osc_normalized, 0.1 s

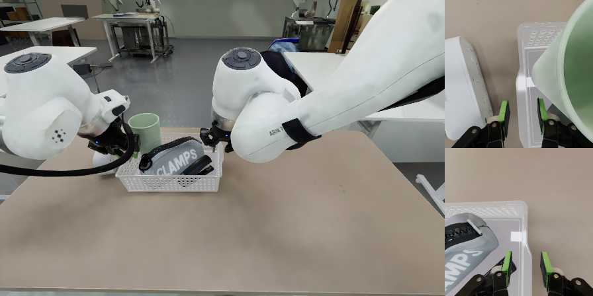R 543 10 69, 41 10 -91, 2 -99 -11, 38. L 507 294 66, 40 -9 -91, 2 -99 11, 38. Camera 21 9 484, 78 -1 -62, 1 -100 2

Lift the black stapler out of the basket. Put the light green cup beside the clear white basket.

[0.000, 0.000, 0.000, 0.000, 0.000, 0.000, 0.08, -0.003, 0.002, 0.000, 0.000, 0.000, 0.000, 0.07]
